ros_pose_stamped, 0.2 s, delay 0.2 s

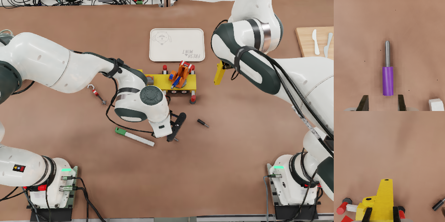R 400 -219 263, 1 0 -100, -99 -15 -1, 27. L 185 33 63, -5 -9 -99, -86 51 -1, 38. Camera -86 10 1033, 35 1 -94, -1 -100 -1
right_pose: {position: {x: 0.4000, y: -0.2186, z: 0.2629}, orientation: {x: -0.759, y: 0.651, z: -0.005, w: 0.001}}
right_gripper: {position: 0.0268}
left_pose: {position: {x: 0.1849, y: 0.0325, z: 0.0633}, orientation: {x: 0.497, y: -0.867, z: 0.027, w: 0.042}}
left_gripper: {position: 0.0377}

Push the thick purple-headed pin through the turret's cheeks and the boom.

right_pose: {position: {x: 0.3999, y: -0.2185, z: 0.2628}, orientation: {x: -0.759, y: 0.651, z: -0.005, w: 0.001}}
right_gripper: {position: 0.0003}
left_pose: {position: {x: 0.1749, y: 0.0231, z: 0.0154}, orientation: {x: 0.502, y: -0.861, z: 0.042, w: 0.071}}
left_gripper: {position: 0.0375}
